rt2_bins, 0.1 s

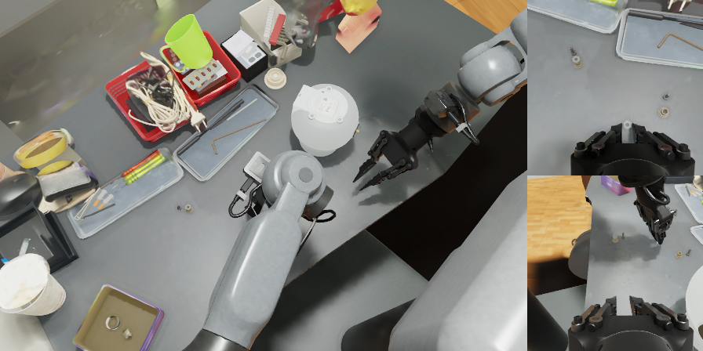R 254 -152 77, 18 68 -71, 97 -26 0, 21. L 399 10 17, 34 4 -94, 14 -99 1, 17. Camera 169 229 973, 25 -27 -93, -74 -67 0

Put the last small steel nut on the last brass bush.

0 128 128 128 128 128 128 195 127 127 126 127 128 128 210
